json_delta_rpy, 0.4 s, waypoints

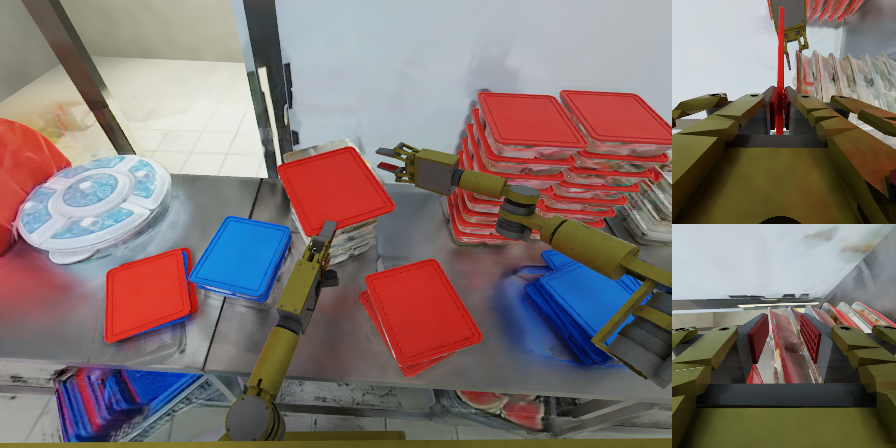R 759 -132 274, 62 76 -21, -13 -16 -98, 35. L 477 9 313, 95 -31 4, 4 -1 -100, 7. Base. Head 0 49. Camera 64 0 810, 65 -1 -76, -1 -100 0

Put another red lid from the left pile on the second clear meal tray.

{"right": {"position": {"x": 0.0, "y": 0.0, "z": -0.1}, "rotation": {"roll": 0.0, "pitch": 0.1, "yaw": 0.0}, "grip": 0.44}, "left": {"position": {"x": 62.5, "y": -25.3, "z": -8.4}, "rotation": {"roll": 0.1, "pitch": 2.3, "yaw": 2.3}, "grip": 0.00}, "head": {"pan": 0.0, "tilt": -0.1}}
